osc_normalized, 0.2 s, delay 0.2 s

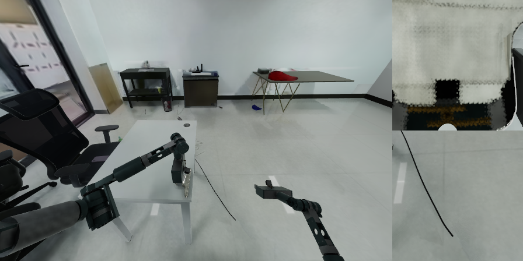R 589 -401 -100, 72 2 -69, -1 -100 -4, 80. L 551 99 35, -1 1 -100, -100 3 1, 59. Base. Camera 102 0 671, 82 2 -57, 1 -100 -1

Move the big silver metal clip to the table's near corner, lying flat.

[0.000, 0.000, 0.000, 0.000, 0.000, 0.000, -1.00, -0.010, 0.002, -0.017, 0.001, -0.003, 0.026, 0.56, 0.000, 0.000, 0.000]
